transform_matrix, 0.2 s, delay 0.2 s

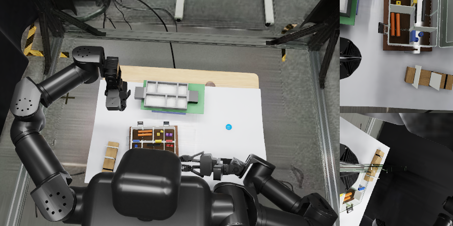R 177 -83 136, 3 98 -21, 93 5 37, 10. L 403 167 138, -26 -2 -97, -8 100 0, 0. Camera 11 -47 1252, 32 0 -95, 5 -100 1
right matrix: -0.377 0.926 0.028 0.177 0.204 0.054 0.977 -0.083 0.903 0.374 -0.209 0.136; gripper: 0.010
left matrix: -0.963 -0.077 -0.258 0.403 -0.074 0.997 -0.021 0.167 0.259 -0.001 -0.966 0.138; gripper: 0.000

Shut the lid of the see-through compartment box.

right matrix: 0.129 0.987 -0.097 0.227 0.238 0.064 0.969 -0.080 0.963 -0.148 -0.226 0.143; gripper: 0.000
left matrix: -0.963 -0.077 -0.258 0.403 -0.075 0.997 -0.021 0.167 0.259 -0.001 -0.966 0.138
